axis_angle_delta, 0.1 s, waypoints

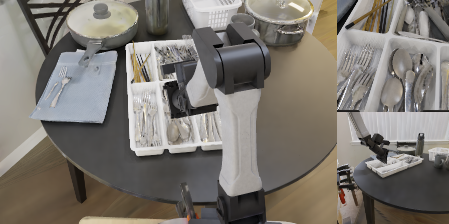R 403 137 51, 71 29 -64, 36 -93 -2, 17. Camera -354 125 819, 70 3 -71, 5 -100 0

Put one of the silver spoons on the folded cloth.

position: -1.0 -0.4 -2.2; rotation: -0.36 0.93 0.00 3.4; gripper: 1.7
